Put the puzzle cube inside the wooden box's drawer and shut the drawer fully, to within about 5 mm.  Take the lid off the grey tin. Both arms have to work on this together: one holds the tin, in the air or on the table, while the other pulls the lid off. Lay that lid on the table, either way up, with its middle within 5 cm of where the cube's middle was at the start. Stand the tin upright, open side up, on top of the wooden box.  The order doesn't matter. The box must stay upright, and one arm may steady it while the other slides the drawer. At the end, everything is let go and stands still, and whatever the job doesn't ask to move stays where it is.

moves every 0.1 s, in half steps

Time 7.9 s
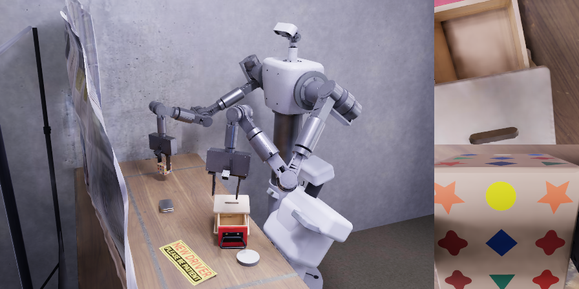C520 R430710741501600497421502561054e484658790 L506679601489599494403491523085e564652579

R540438419471470504490 L432460597521548519500
R551450401465464503490 L430458601523550521500
R555452393462462506490e534520472 L431458602523550521500
R556454390461462504490e538518470 L432458604523550521500
R558456390461462504490 L434458603523550521500
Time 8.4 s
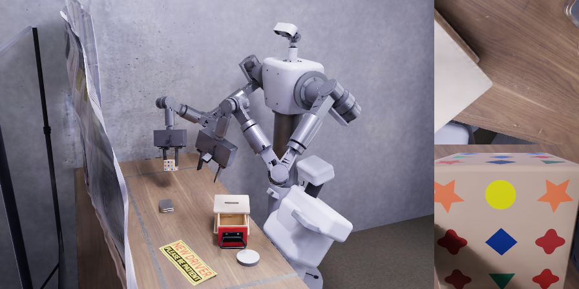C520 R443696714503594465405514527054e491661784 L489669629475594523428466560085e556648583

R558454390461460504490 L433458601521548519500
R560454389461460504490 L433458601521548519500
R557452389461462504490 L442462587520542517500
R558452390461460504490 L453468574518534514500
R560452392461460504490 L469478550512524509500
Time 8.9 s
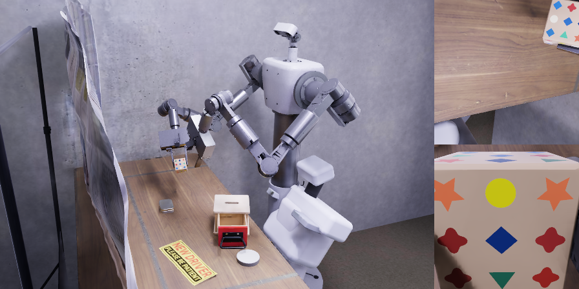C520 R459684684519576437402511484054e496661777 L474659651475584549461445574085e548644591

R558452393461462504490 L482486530506514505500
R550456406467468502490 L492494513502506503500
R542462419472472503490 L497498502
R527474445481480501490
R516484468490490500490e491486494
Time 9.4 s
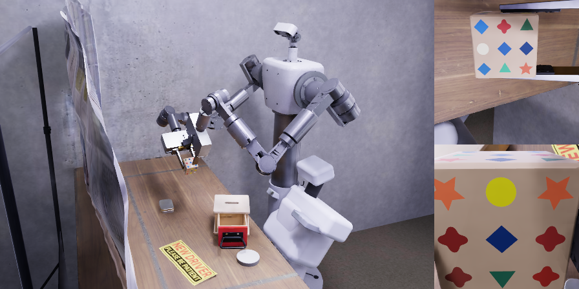C520 R470676664535559427409502458054e498656769 L472658654476582551465443575085e546643592

R509490486496496501490e492496503
R500496497
hold
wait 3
L498514507502500496500
L495528514502502493500
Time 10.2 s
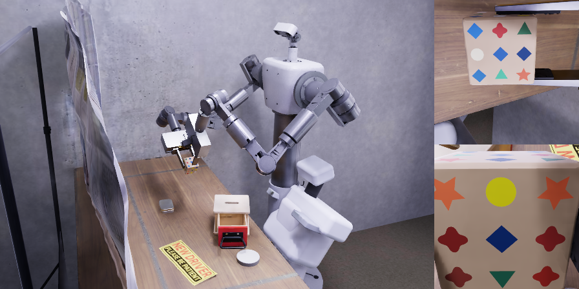C520 R470675663535558427410501457054e497656769 L471660654477582552465443574085e546644593

L492544526502502493500
L489556533505502494500
L489558533
L489554533
L493538525
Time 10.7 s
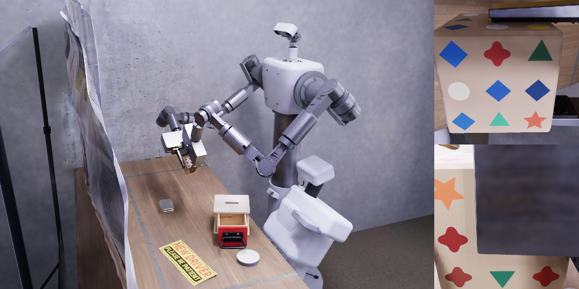C520 R470675663535558427410501457054e497656769 L469672662480581555464442573085e547648598

L496522515
L498510507500500500460
L500504503500500500460
L500502500500500500478
L500500500500500500490
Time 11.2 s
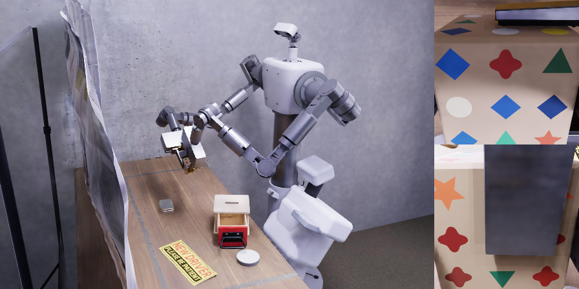C520 R470675663535558427410501457054e496656769 L468675663480582554464443573054e547650600

L500500500500500500491
L500500500500500500491
hold
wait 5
R502500499500500500530
R500500500500500500530
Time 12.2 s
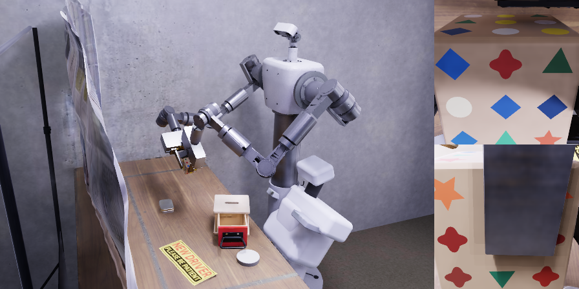C520 R470675663535558427409501458069e496656769 L468675663480582554464443573054e547650600

R500500500500500500515
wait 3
L500498500
L500496497
R493490515 L512478476498494497490
R486478528 L521462455496490495490
R488474538500502500500 L543486424489472488490
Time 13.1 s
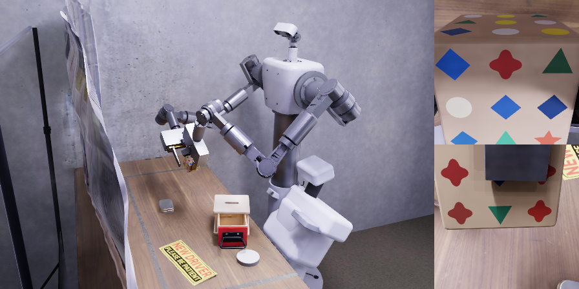C520 R469672666535558427409501458083e497657771 L472670657479583551457445572054e548649596

R493472545500506500500 L563518404482454479490
R529504523498516501500 L572534395478446474490
R566536499498524501500 L573536397478446474490
R594558483499528498500e607594528 L573536397479448475490
R602562477500532500500e616588534 L573534397479446475490
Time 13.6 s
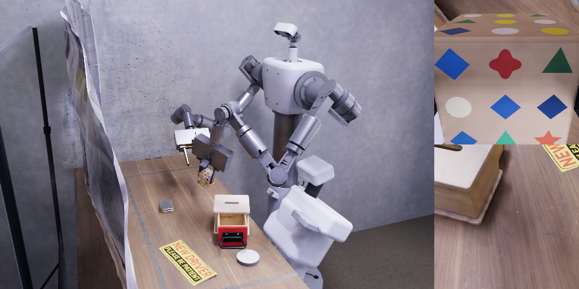C520 R481677668519558421403501477083e513672777 L490678630482595524416472546054e557653587

R605568478500532500500 L573534397478446474490
R604566476500532500500 L574534398478446474490
R604566476502532499500 L573532400481448477490
R604562476499532498500e623540536 L571532404482452476490
R589552479499526498500e593528539 L560532416488468484490
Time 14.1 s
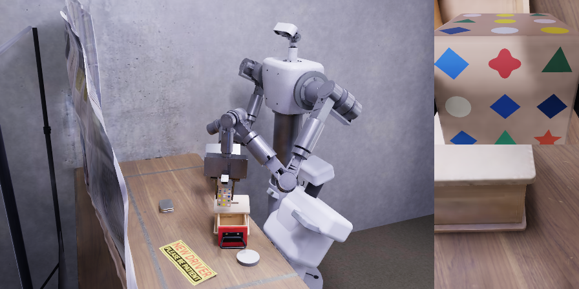C520 R506691662497557418400501505083e546686783 L508686607497600503400497508054e564655582

R572548487501520502500 L551532428494484492490
R547528490501516502500 L537526448498494497490
R532518494500508500500e515508517 L524516468
R512506496e486508515 L509508486
L503502498
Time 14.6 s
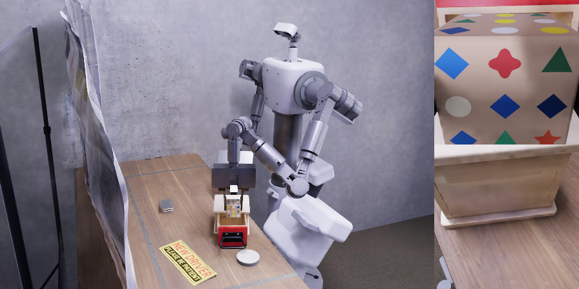C520 R517700660487558420401501516083e557689788 L516692595501600500400501500054e574658576

hold
hold
R498514491500500500460 L498508507
R494528482500500500460 L496514515
R490556465500500500460 L496522515
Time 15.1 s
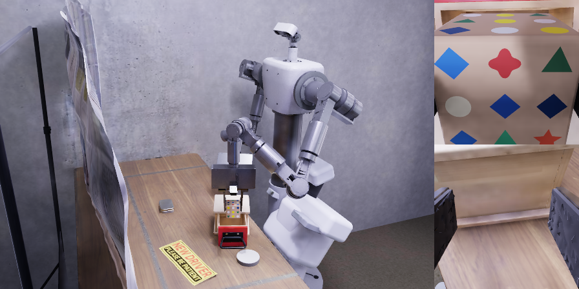C520 R517702659487558420401501517048e557689788 L516693595500600500400500500054e574659576

R485578452500500500460e453500500 L498530514
R486572453500500500466e446498497 L500538507
R485558459501500502484 L501544502
R493536470 L502556499
R497518480 L502566499
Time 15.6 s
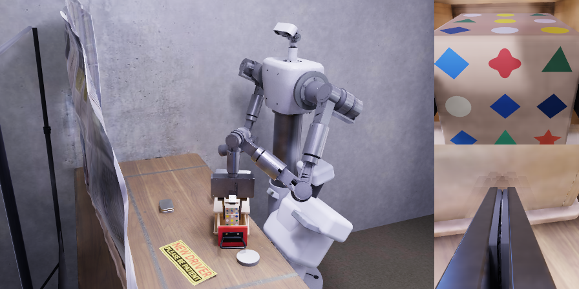C520 R513719648487558420401501517000e548688785 L515705598500600500400500500054e579664578

R497508490e471500501 L503572500
R500502497e469502508 L503574500
L502560499
L502544499
L500524500
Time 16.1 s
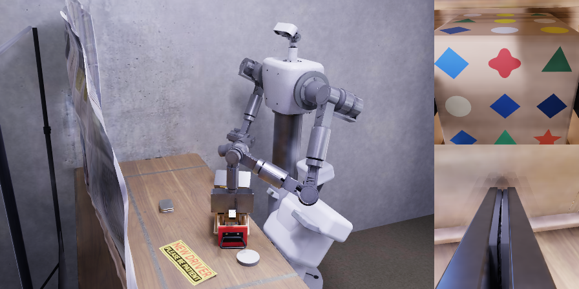C520 R514720646487558420401500516000e545688785 L515720598500600500400500500054e585668580

Re479500505 L501512502
Re478500507 L500504500500500500515
L502502499500500500515
L500500500500500500505
L500500500
